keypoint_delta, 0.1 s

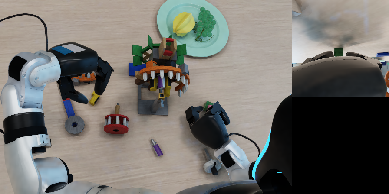R 310 706 303, 27 61 74, -94 -1 35, 25, tips -34 68 133, -34 99 125, -59 42 53. L -11 545 251, 40 78 -48, 77 0 64, 20, tips 24 69 118, 25 98 120, 54 44 49. Camera 728, 17 89 42, 98 -19 0

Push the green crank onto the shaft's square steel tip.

R504505509509501495497502501t500501500i500499500 L500500500504500503496500496t500501500i500499500
